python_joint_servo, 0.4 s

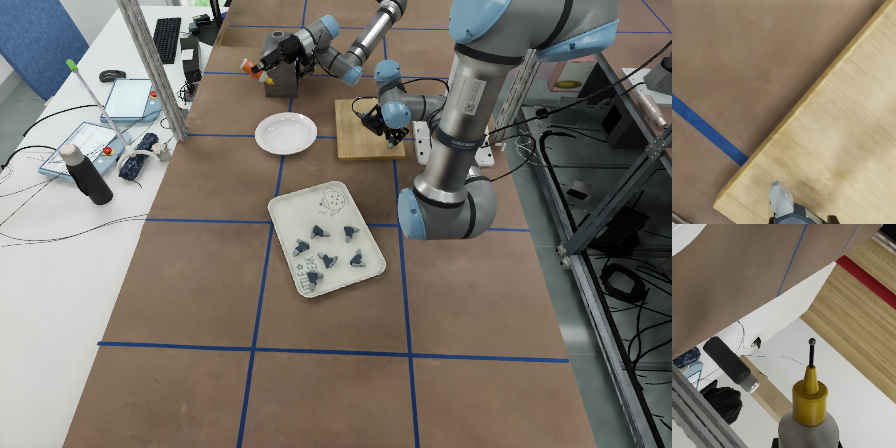R joints 35 -45 66 -3 71 -104, 675 -16 268, 77 61 -16, -33 61 72, 37. L joints -15 -121 -103 -99 -111 -127, 211 50 48, -17 -16 -97, 69 -72 0, 38. Camera 393 1134 1015, 1 -59 -81, -100 -2 0
right.servo_j([0.610, -0.787, 1.160, -0.045, 1.235, -1.820])
right.gripper.move(0.037)
left.servo_j([-0.258, -2.118, -1.806, -1.720, -1.930, -2.217])
left.gripper.move(0.038)

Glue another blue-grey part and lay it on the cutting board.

right.gripper.move(0.000)
left.servo_j([-0.254, -2.115, -1.777, -1.754, -1.938, -2.226])
left.gripper.move(0.054)
